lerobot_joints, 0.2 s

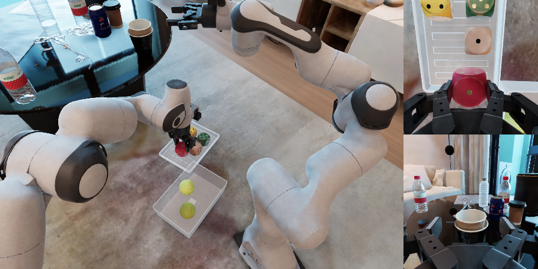R joints 93 -70 -70 -120 5 157 -112, 635 -256 573, 50 86 -5, 87 -50 0, 85. L joints -42 38 -9 -91 7 128 -41, 451 -199 109, -1 0 -100, -84 -54 1, 46. Camera -200 -7 973, 60 -26 -76, -40 -92 0
{"right_j1.pos": 93.3, "right_j2.pos": -70.4, "right_j3.pos": -70.1, "right_j4.pos": -120.1, "right_j5.pos": 5.0, "right_j6.pos": 156.7, "right_j7.pos": -112.4, "right_grip.pos": 99, "left_j1.pos": -41.8, "left_j2.pos": 38.1, "left_j3.pos": -9.1, "left_j4.pos": -91.1, "left_j5.pos": 6.8, "left_j6.pos": 128.3, "left_j7.pos": -41.3, "left_grip.pos": 55}

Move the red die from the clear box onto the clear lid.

{"right_j1.pos": 93.3, "right_j2.pos": -70.4, "right_j3.pos": -70.1, "right_j4.pos": -120.1, "right_j5.pos": 5.0, "right_j6.pos": 156.7, "right_j7.pos": -112.4, "right_grip.pos": 100, "left_j1.pos": -42.1, "left_j2.pos": 40.6, "left_j3.pos": -8.5, "left_j4.pos": -91.4, "left_j5.pos": 7.2, "left_j6.pos": 131.4, "left_j7.pos": -41.5, "left_grip.pos": 8}
